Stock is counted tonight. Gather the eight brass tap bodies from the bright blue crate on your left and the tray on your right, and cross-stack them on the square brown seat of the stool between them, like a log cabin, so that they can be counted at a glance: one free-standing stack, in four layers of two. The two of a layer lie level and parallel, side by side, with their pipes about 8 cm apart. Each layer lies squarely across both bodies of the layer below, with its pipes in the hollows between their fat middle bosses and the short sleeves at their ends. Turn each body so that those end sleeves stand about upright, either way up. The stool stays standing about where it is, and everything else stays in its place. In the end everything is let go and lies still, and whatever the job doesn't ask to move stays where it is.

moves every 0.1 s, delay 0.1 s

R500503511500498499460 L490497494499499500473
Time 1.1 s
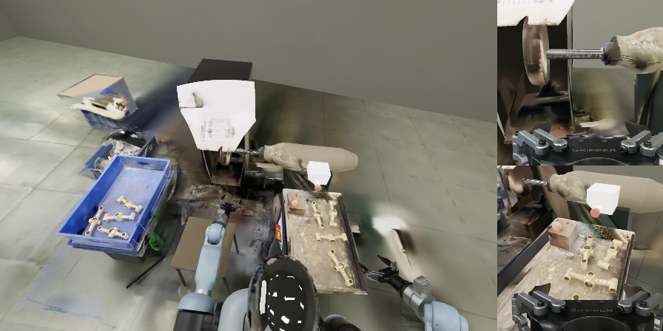C548 R635736323479551583597498525104e621706184 L486773429520522596598494481103e452770269

R499506522500497498460 L480494488498499500473
R498510537500493495460e537480524 L465488481497498501480e466495485
R498513546501491493469e545473534 L456485476496497501495e459492482
R498519553498488489481 L448482471495496502500
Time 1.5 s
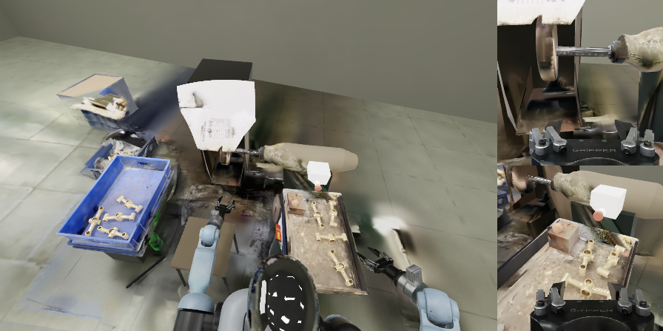C548 R634738335476552582594492532058e630703191 L476771423518526595598493484077e446769265

R499521558497486485491 L443481467493495502500
R499518563494484480500 L440478466493495502500e426468478
R500519561491485477500 L441477467493495502500e396444478
R500516557487486476500 L440483465490495504500e400429478
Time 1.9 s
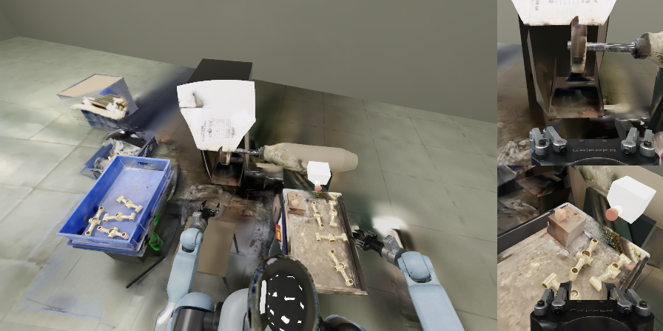C548 R633747359474563573581473553045e649691218 L453764410511536593599491492077e425760257

R501516551483488476500 L442482465490495504500
R501512548481489477500 L442482465490494504500
R502511545480490478500 L441482466489493504500e452424475
R504511543480491478500 L441482466489494504500e460420474
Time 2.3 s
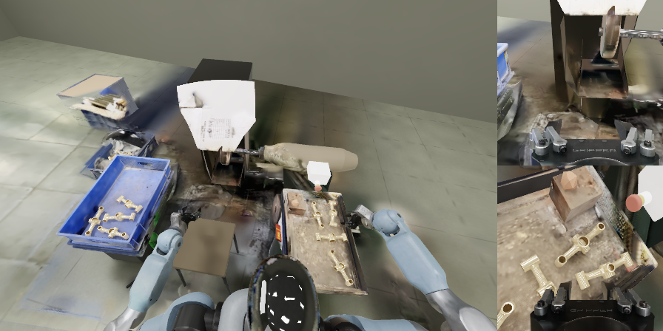C548 R634754378489586549557465575045e656678258 L429757396502550586600493501077e395733247

R504511542479491479500 L440481467490494504500
R505512542478492480500 L439483466490494503500
R507512542479493480500 L439484466490494503500
R510516538481494483500 L438485466490494503500
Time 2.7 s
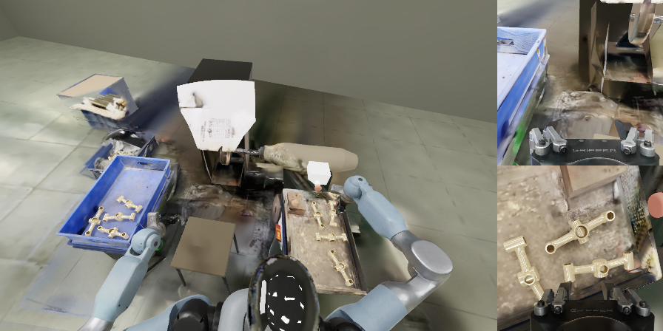C548 R634758394511597519534478591045e641668298 L405749382494562578599497510077e385703237

R511518535483494485500 L440485467491495503500
R515522526487497488500e436519554 L444487470493495503500
R513524520491499492500e445526540 L450488473494496502500
R517520509496500494500 L460490477495497501500e508464490
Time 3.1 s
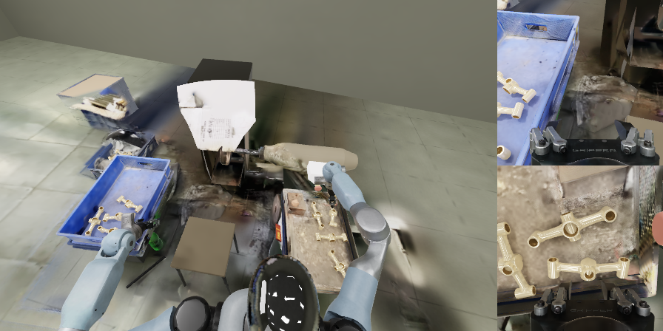C548 R635766406528596499522495597045e616671325 L384743370488570570599500516077e385679229

R513518502 L464491481496497502500
R508510499 L474494485497498501500
R503504499 L478495488
L487497494
